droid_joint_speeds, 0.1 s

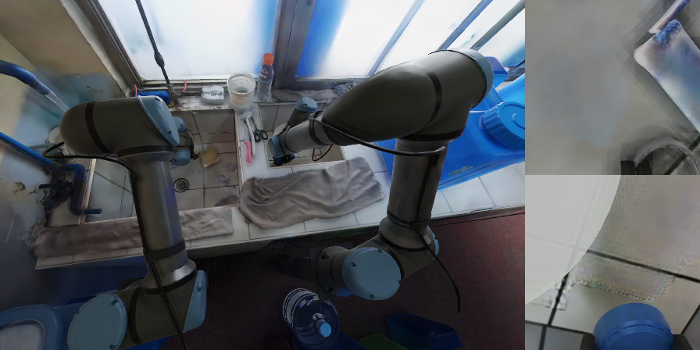R joints -74 -130 -114 -34 108 85, 496 -217 177, -23 24 -94, -93 -34 14, 45. L joints -86 -157 -93 -18 91 -126, 652 221 15, 5 4 -100, 76 64 7, 4. Camera 73 -2 1049, 37 -14 -92, -16 -98 8

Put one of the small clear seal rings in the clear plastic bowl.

[-0.24, 0.14, 0.33, -0.25, -0.06, 0.22, 0.93, 0.00, 0.00, 0.00, 0.00, 0.00, 0.00, 1.00]
